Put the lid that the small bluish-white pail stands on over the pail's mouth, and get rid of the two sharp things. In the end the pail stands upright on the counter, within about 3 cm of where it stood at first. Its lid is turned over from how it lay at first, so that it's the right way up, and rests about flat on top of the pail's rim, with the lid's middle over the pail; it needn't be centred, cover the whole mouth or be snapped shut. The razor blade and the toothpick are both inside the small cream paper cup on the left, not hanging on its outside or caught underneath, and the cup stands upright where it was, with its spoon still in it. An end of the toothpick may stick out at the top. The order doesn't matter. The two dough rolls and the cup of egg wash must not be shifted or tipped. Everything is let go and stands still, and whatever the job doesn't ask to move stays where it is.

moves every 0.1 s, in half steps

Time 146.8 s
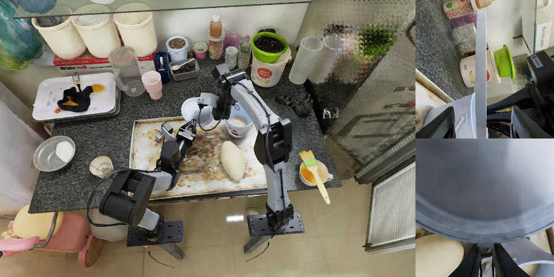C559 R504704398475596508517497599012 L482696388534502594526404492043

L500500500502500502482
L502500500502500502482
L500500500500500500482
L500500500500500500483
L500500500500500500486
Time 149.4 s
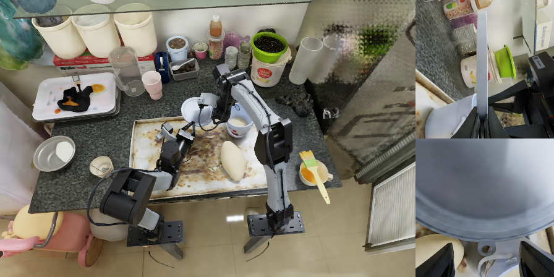C559 R506704397474596508517497599052 L482697388534501594526404492007

R592490488496536498500
R589488498494562497500
R566494501490580495500
R558502506489592493500
R560510507487602491500
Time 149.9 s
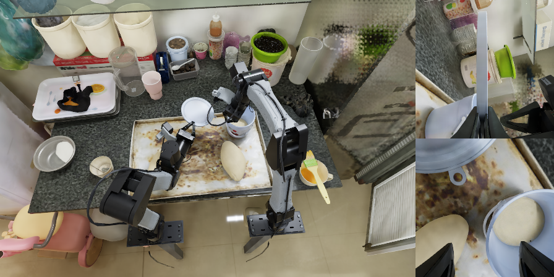C559 R518699396477596513551501586052 L482697388534501594526404492007

R564510505485608488500
R570508508487610489500
R574506508489612489500
R576508504491612491500
R576506500493614493500
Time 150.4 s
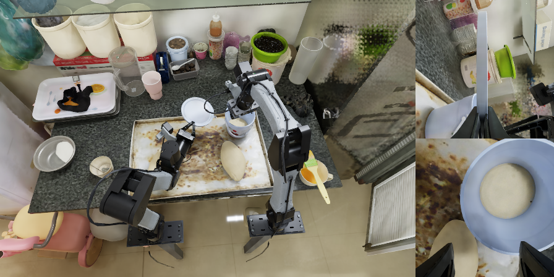C559 R526699399487598518591505540052 L482697388534501594526404492007

R577512496494614495500
R575516496494612497500
R574520500496612498500
R574520506500612498500
R570520508502606498500
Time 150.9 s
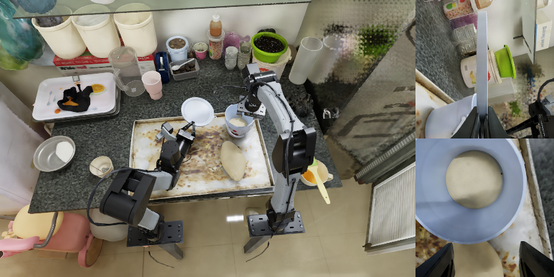C559 R536701399495598518597509478052 L482697388534501594526404492007

R566518507504602498500
R559514509504588496500
R554514506505576494500
R544512505503552492500
R536510502501534490500
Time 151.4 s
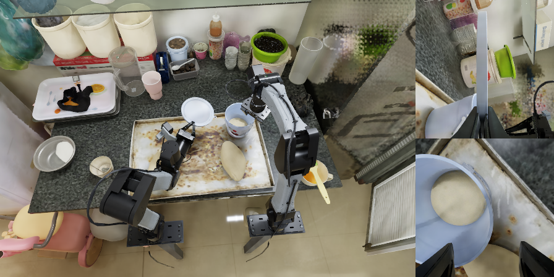C559 R542702400500598520579512440052 L482697388534501594526404492007

R532508504501520488500
R530508503502514486500
R530508503502512486500
R528508501502510486500
R528508501500510486500
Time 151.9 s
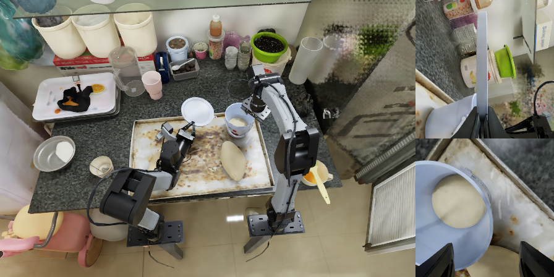C559 R543702400500598520576513437052 L482697388534501594526404492007

R528508501500510486500
R528508501500508486500
R528508501499508488500
R526508501499508488500
R526508501499508488500
R526508501499508488500
R526508501500508486500
R526508501500508486500
R524508501499508488500
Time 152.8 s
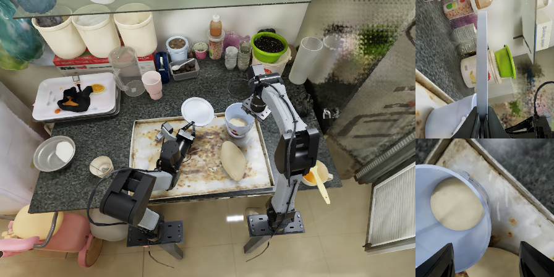C559 R544702400502598521576512436052 L482697388534501594526404492007

R522508498499506490500
R520508498499506490500
R520508498499506490500
R520508500499506490500
R520508500499506490500
R520508500499506490500
R520508500499506492500
R520508500499506492500
R516506500499504492500
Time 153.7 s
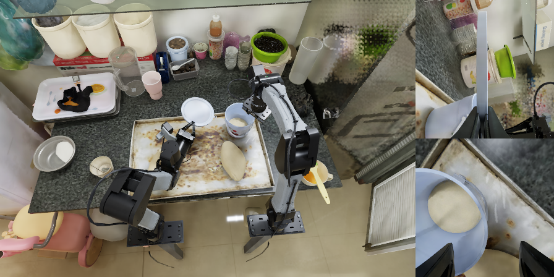C559 R545702400503598521575511435052 L482697388534501594526404492007

R514506500499504492500
R512506499499504494500
R512506499499504494500
R510506499499502494500
R510506499499502494500
R512506499499502494500
R510506499499502494500
R510506499499502494500
R512506499499502494500
R510506499499502494500
R510506499499502494500
R508522501499502494500
R506540503499502494500
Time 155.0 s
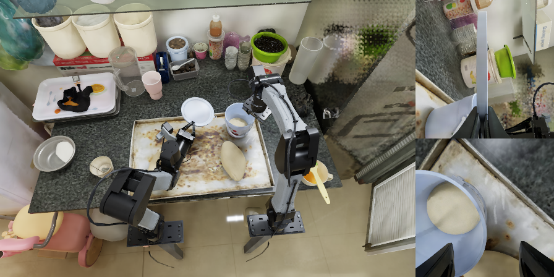C559 R545704400504598520575510435052 L482697388534501594526404492007

R504554504499502494500
R501554508501502494500
R501536512505502494500
R502532514505502494500
R503530512505502494500
